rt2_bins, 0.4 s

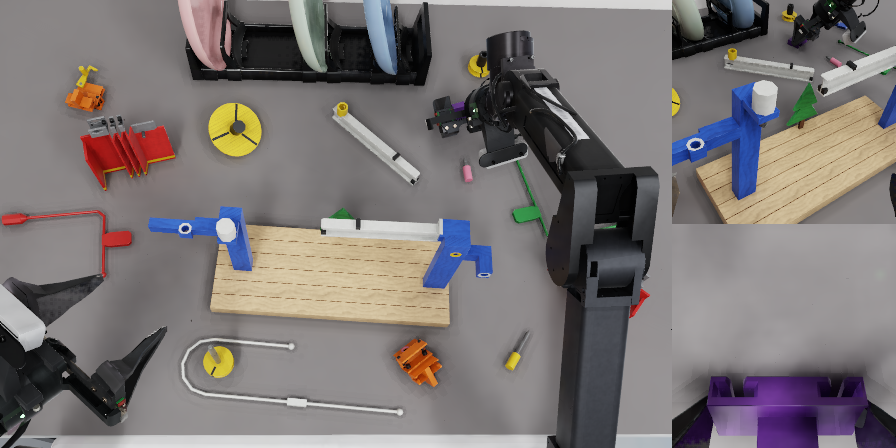R 590 -231 16, 48 17 -86, -32 95 1, 57. L 167 189 273, 70 -60 -38, -61 -78 11, 86. Camera -5 9 853, 42 -4 -91, 0 -100 4

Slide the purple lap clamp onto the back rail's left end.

0 127 128 153 128 129 128 209 128 128 128 128 128 128 0
